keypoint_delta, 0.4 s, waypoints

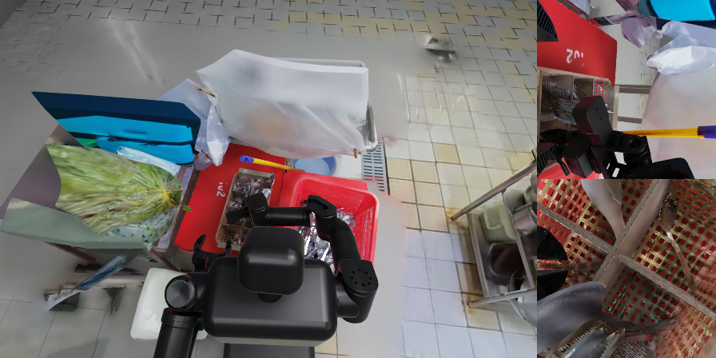R -61 1314 505, 1 100 1, -36 0 93, 10. L -207 1136 382, 19 28 94, 98 -2 -19, 94. Camera 1386, 0 87 50, 100 0 0

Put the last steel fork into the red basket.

R549357509445495494454495477
